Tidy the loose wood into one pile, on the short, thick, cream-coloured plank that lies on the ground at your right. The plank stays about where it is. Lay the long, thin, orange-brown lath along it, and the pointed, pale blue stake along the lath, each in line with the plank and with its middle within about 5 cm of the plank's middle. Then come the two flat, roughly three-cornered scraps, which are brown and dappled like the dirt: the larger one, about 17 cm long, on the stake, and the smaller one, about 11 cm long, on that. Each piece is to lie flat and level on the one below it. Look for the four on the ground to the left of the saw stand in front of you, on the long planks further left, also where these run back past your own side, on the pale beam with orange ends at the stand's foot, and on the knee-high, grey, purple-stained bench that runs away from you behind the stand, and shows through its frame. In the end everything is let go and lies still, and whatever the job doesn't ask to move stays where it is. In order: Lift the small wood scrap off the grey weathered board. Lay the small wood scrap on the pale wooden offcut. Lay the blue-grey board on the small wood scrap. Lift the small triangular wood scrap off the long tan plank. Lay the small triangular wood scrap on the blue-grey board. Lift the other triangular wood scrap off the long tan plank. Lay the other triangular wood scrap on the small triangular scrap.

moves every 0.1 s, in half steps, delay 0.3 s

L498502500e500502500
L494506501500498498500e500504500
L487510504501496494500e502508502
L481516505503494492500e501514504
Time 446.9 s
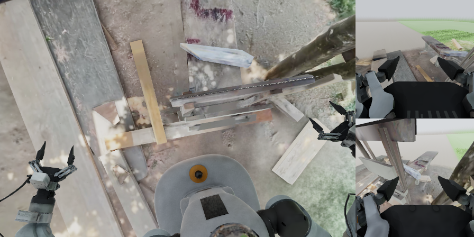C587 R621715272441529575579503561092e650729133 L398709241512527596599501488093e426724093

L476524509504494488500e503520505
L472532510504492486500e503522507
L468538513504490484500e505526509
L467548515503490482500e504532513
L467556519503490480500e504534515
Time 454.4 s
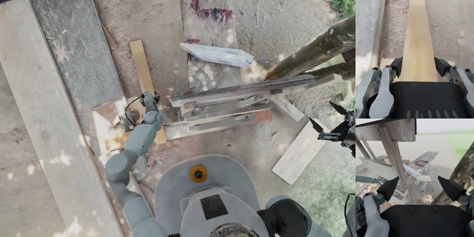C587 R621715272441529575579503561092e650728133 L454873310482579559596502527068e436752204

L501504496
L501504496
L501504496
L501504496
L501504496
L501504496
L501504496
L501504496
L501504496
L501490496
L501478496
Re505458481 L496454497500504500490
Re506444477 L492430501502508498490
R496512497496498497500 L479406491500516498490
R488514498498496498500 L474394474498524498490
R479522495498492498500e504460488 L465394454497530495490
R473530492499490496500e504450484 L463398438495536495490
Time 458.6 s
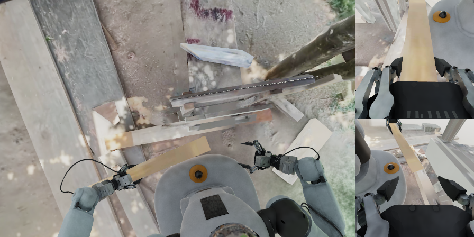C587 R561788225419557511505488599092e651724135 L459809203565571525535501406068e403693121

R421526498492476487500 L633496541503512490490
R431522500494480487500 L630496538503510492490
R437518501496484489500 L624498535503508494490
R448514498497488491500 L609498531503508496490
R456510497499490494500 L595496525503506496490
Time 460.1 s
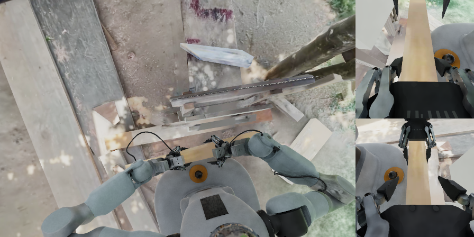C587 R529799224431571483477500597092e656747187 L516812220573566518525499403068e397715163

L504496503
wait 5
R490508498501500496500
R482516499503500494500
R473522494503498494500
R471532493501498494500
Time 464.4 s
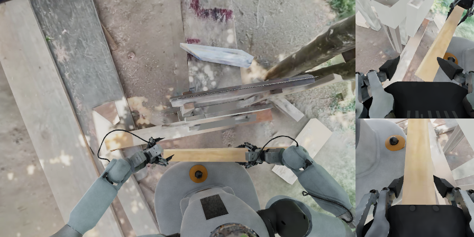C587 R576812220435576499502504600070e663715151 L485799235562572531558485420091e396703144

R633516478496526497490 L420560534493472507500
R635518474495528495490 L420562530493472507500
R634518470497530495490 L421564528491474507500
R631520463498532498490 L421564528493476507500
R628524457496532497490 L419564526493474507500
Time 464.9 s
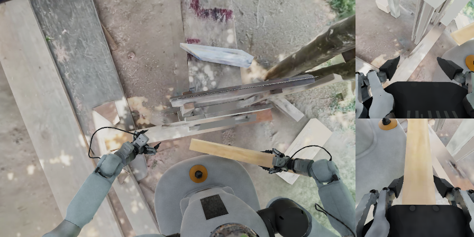C587 R608815215438578511525506597070e655707131 L467812246550577541576484437091e396705147

R625528448497534495490 L420566522493474507500
R622530442501538496490 L419566524493474509500
R610540432501546494490 L418566522493474509500
R600548428503550494490 L418566520493474507500
R580552437505550495490 L416566520493472507500
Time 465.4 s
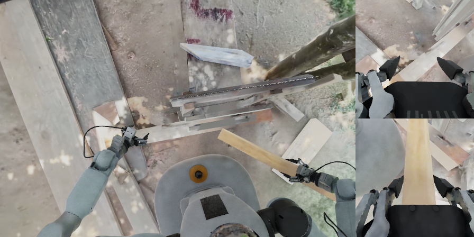C587 R639821204445578528552506585070e646706121 L448826255535581547589486457091e396709153

R572556450503554494490 L416564518493470509500
R565556473503554494490 L417562516495470509500
R566556490503552494490 L417564514495470507500
R563550510503552496490 L415566511493470507500
R564548518503552496490 L413564511493470509500
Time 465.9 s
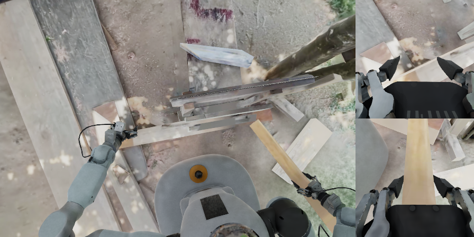C587 R660835190468580551585500553070e633713111 L429841262518585550598491481091e397715161

R560544531503552496490e489536504 L418560508493470509500
R557542537502552498490e495534509 L425558503493472507500
R546536543502548500490 L435554500493476507500
R545532549502550500490 L440552497495478507500
R542526557504550501490 L454548497495482505500
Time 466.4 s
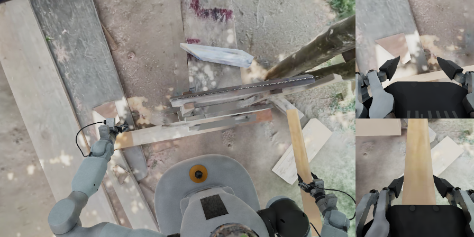C587 R677847196499580560600496507070e625725110 L410855266500587548600496508091e400723169

R541520563506550501490e489552521 L461546492495486503500
R535524562506548501490e494552525 L473536494498490502500
R527530559504542501490 L477530490496494501500
R520536556506538503490 L487524492
R519540549506534501490 L491522493
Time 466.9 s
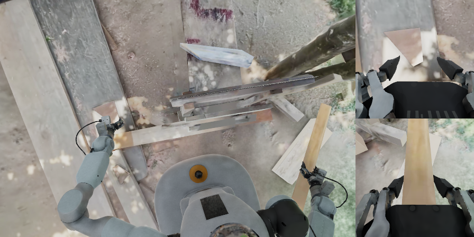C587 R689855208526579555592497460070e621739115 L400866268490588546598499522091e404729174

R518542529504524501490e507538535 L496516489
R509544518502514500490e522520530 L496508489
R510534503 L495506491
R502526502 L495506491
R504512501 L495506491
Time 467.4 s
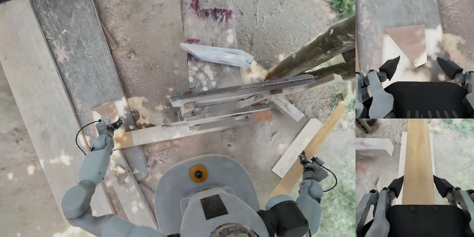C587 R693866218539578549579500438070e619752122 L399869268490589545597500523091e405732176

R504502501e512496502 L497506491
R504498503e510494500 L498506490
R506496499 L499504492
R505498497 L499502494
R507498497 L499502496
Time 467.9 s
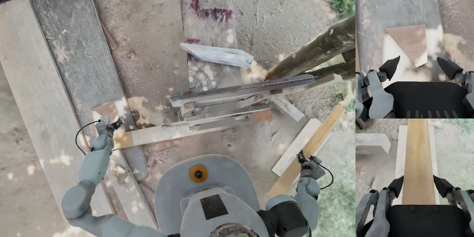C587 R693870218539578549578500438070e621753125 L399869267490589545597500523091e405732176

R507498497 L499502496
R505498497 L499502496
R505496497 L499502496
R504496499 L499502496
R504496499
R504498499
R505498497
R505498497
R505498497
R505498497
R505498497
R504498499
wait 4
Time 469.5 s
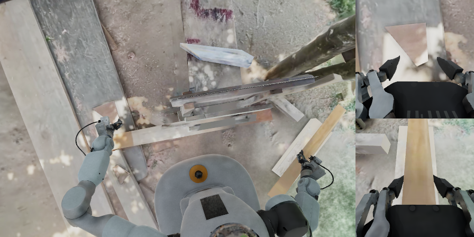C587 R693869218539578549578500438070e621753125 L399869267490589544597500523091e405732176

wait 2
R498510502
R495522505502500498490
R491526507
R489526506e514502512
R491520503e521496509
R496514501
R497508495
R498504500
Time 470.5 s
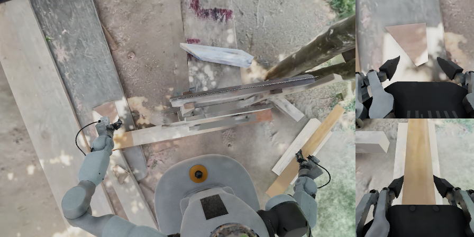C587 R692874219540577550578500438070e622754127 L399869267490589544597500523091e405732176

R495502503
R495502503
R495502503
R495502503
R495502503
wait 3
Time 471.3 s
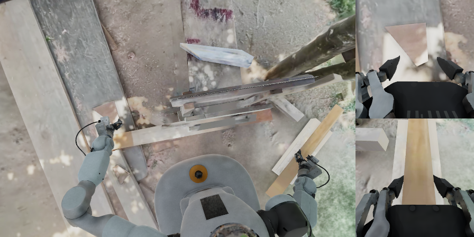C587 R692875219540577550578499438070e623754128 L399869267490589544597500523091e405732176

hold
R500500500502500500524
R500498500502500500524
R500496498500500500521
R500496498500500500509e516486498
R501482496e520476491
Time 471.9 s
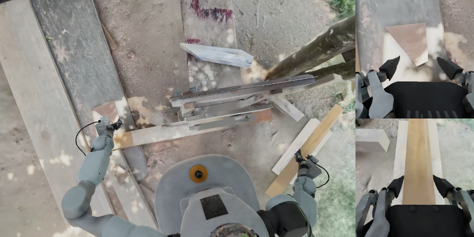C587 R692875219540576551579500438084e624753127 L399869267490589544597500523091e405732176

R497472495
R489452506500496500500
R485436516502494500500
R468422536504490499500
R452416551507488497500
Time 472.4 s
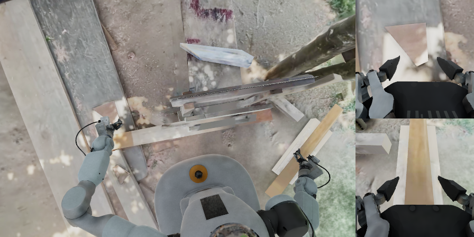C587 R691869220539576551579501439092e626749125 L399869267490589544597500523091e405732176

R435418569511482496500e515460482
R428422576511480496500e522464489
R421432579510478498500
R418434585512478498500
R421434583512478498500
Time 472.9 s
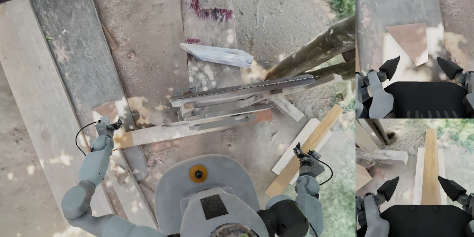C587 R679849234535571561586502448092e627742120 L399869267490589544597500523091e405732176

R419434581514478498500
R421432579514476498500
R421432579512476498500e526492516
R425426580514476498500
R425426578514476500500
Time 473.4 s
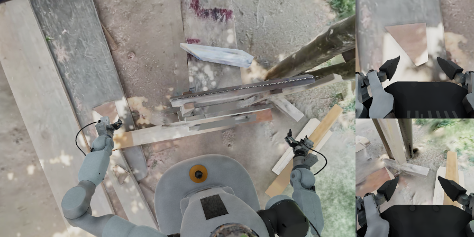C587 R659832255523562575594505467092e631739121 L399869267490589544597500523091e405732176

R427426578512478500500
R429420580512478500500
R433418583514478500500
R437420583512480500500
R438420586510480500500
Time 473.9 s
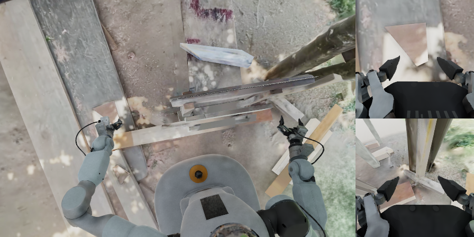C587 R641813276507552585599508487092e638739128 L399869267490589544597500523091e405732176

R440418588512480498500
R442422590510482498500e526530569
R444426591509482497500e524532579
R443426594509482497500
R447432595507484495500
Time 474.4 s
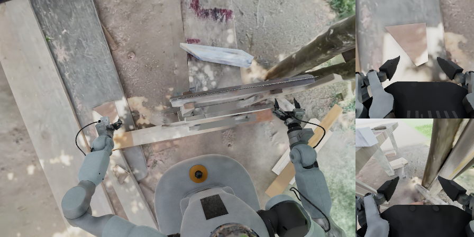C587 R626793298493544590600507505092e647743143 L399869267490589544597500523091e405732176

R447436597505482493500
R446438599505482495500
R443444596503478494500
R439448596501474492500e541454630
R433452591499470492500e541432632
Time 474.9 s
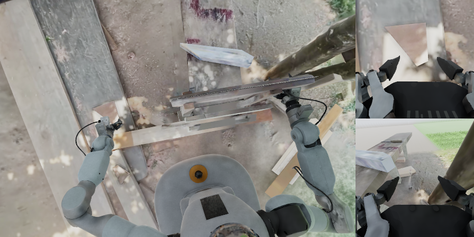C587 R611775323480538590598503521092e655746168 L399869267490589544597500523091e405732176

R429458582500464490500
R428476560497462491500
R433488544495460493500
R436500525493460493500e490472579
R443502516493462493500e483484572
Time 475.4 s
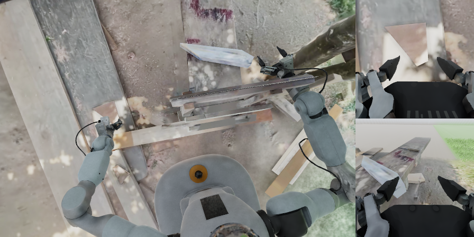C587 R591763343455540580586497550092e661736199 L399869267490589544597500523091e405732176

R441508505493460495500
R439510501493460495500
R440514497493462495500
R438512493493462495500
R439518489493462495500
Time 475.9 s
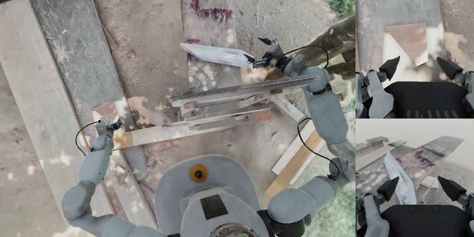C587 R572764345430547554560497580092e655732218 L399869267490589544597500523091e405732176

R439518491495464495500
R445520492495468493500
R451518492495472493500
R460516496497480495500
R466516497497486495500
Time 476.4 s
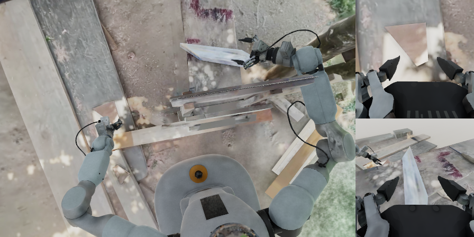C587 R556768340419553525528499596092e644733234 L399869267490589544597500523091e405732176

R474514498497490495500
R478508501498492498500
R490506500
R498506500
R502504500
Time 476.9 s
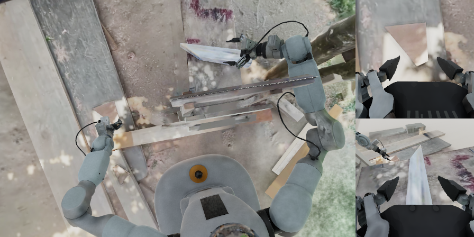C587 R547770339418556512515500599092e636733243 L399869267490589544597500523091e405732176

R502504498
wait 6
R496512499497500491500
R492522501498500488500
R481524503500498488500
R481534503500500488500
R483536504499500494500
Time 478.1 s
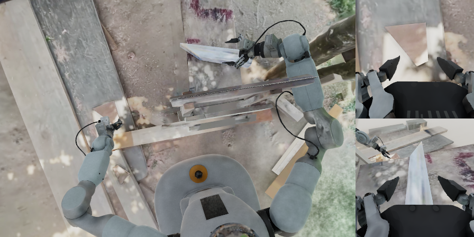C587 R546773339421561511514500599092e634733245 L399869267490589544597500523091e405732176

R486536502499500496500
R491530505
R491524503
R495518503
R496514501
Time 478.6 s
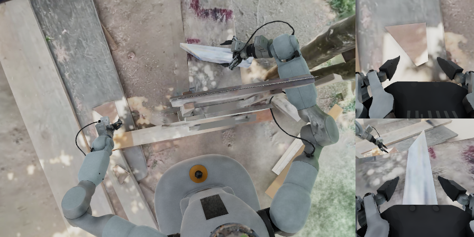C587 R543782340425566510514500599092e631733247 L399869267490589544597500523091e405732176

R498508502500500500460
R500504500500500500460e504492503
R500500500500500500460e504492501
R501496504502500500460
R499496504502500500460
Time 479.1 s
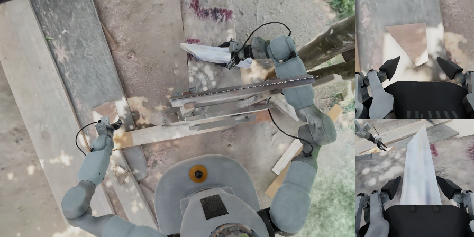C587 R542785339425566510514501599065e630734247 L399869267490589544597500523091e405732176

R500496502502500500460
R500496502500500500460
R499496504
R499496504
R499496504
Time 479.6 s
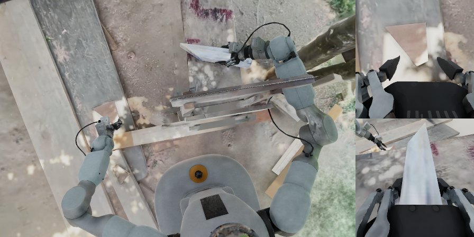C587 R542785340426566510514500599061e630734247 L399869267490589544597500523091e405732176

R499496504
R499496504
R497496504
R497496504
R500496502
R500496502
R498496502
R498496502
R500496502
R500496502
R498496502
R498496502
R500496502
R500496502
R498496502
R498496502
R500496502
R500496502
R498496502
R498496502
R500496502
R500496502
R500486502502502502490
R501474504
R511460508503508509490
R518446513506512513490
R534446517510520516490
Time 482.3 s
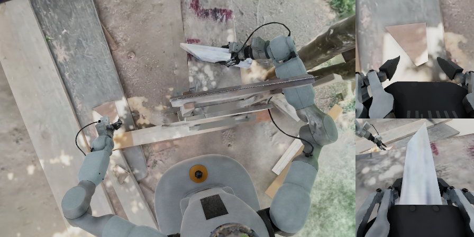C587 R543785339426567510515501599061e632734246 L399869267490589544597500523091e405732176

R541454520511526518490
R554464518511530520490
R560468517513534520490
R567476514515536519490
R565478510518534517490
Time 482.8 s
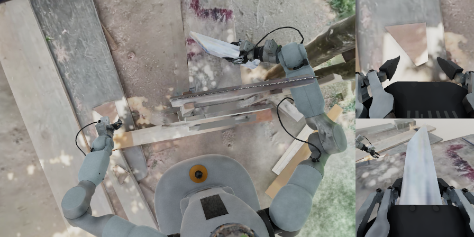C587 R553777344423556530535498594061e642735235 L399869267490589544597500523091e405732176

R568482508518534515490
R572484507516536515490e532516422
R577488500516536513490e529514419
R580488494517538511490
R589492473511538506490
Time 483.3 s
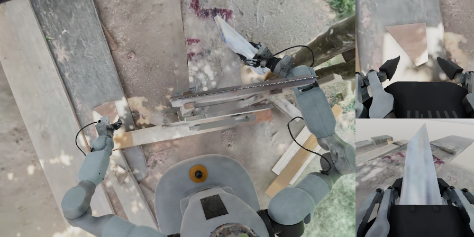C587 R573777348433541562565493575061e654737215 L399869267490589544597500523091e405732176

R593496458508536503490
R585496434502528500490e538458411
R576500416494520497490e534452408
R563500404488514496490
R556498401486510496490
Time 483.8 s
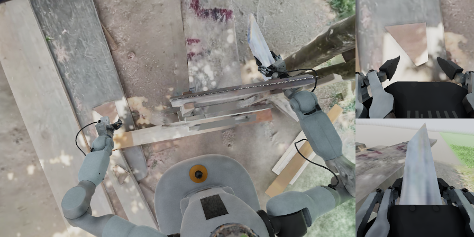C587 R598781339457535583587492549061e662734194 L399869267490589544597500523091e405732176

R546500396486506498490
R545502394486504498490
R543506393488504498490
R540506395490504498490
R540512395492504499490
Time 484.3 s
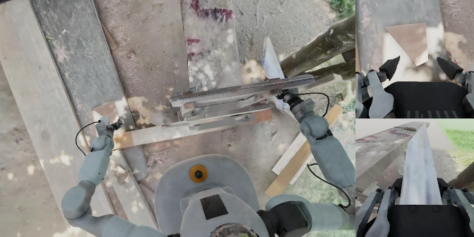C587 R614787311466550580591496541061e665725168 L399869267490589544597500523091e405732176

R542514395494504499490
R544518395496506499490
R544520397498508500490
R546524398500510502490
R548526400502512502490
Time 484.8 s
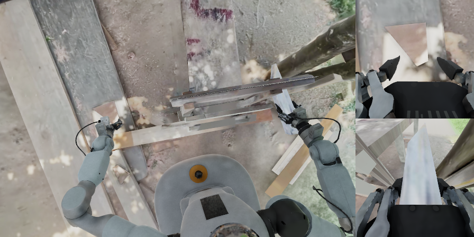C587 R625794282470558576592498538061e657719141 L399869267490589544597500523091e405732176

R554534401502516500490
R556540401502518500490
R559546404502520502490e435496437
R565550409502522502490e435506446
R572552416502528500490
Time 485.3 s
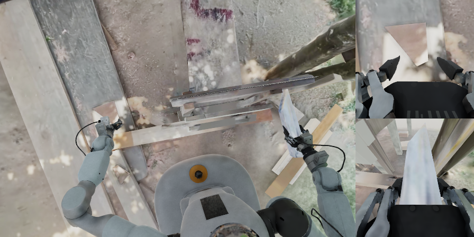C587 R638804256479558579596499527061e644713120 L399869267490589544597500523091e405732176

R574554424502532500490
R579560435500536500490
R586564442500538500490
R586564456500540502490e490532502
R589568463498542502490e500534510
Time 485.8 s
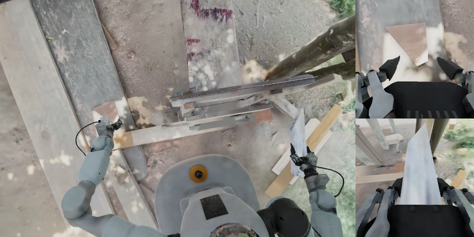C587 R656820233499559581600499501061e630716110 L399869267490589544597500523091e405732176

R583570474496540501490
R580572482496542501490
R576572489495540503490
R572574493497538504490e513560536
R563568499498532502490e518552541
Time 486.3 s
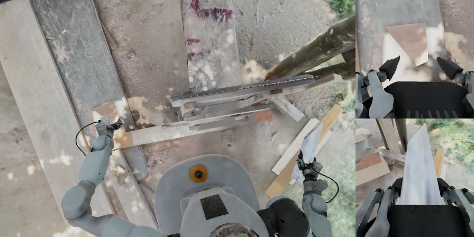C587 R678839222528563573593500464061e627727112 L399869267490589544597500523091e405732176

R550566504498524502490
R533552507500516502490
R525542506500510500490
R517528505
R511518506
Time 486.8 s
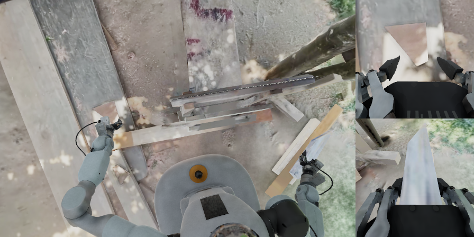C587 R691858221543567561581501442061e627741119 L399869267490589544597500523091e405732176

R509504507e515500510
R507496509e515494506
R507490507
R508492503
R508490503
